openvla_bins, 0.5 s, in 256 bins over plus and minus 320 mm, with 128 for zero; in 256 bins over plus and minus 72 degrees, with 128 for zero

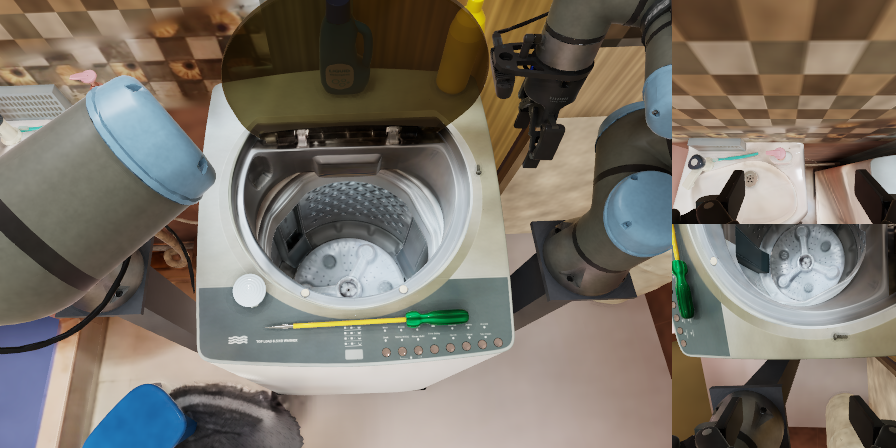R 316 -130 752, 2 56 83, 7 -82 56, 87. L -529 -418 632, 0 -11 99, 100 -5 0, 88. Camera 824, -2 -40 -92

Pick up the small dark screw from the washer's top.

124 127 145 136 103 88 253 128 128 128 128 128 128 255
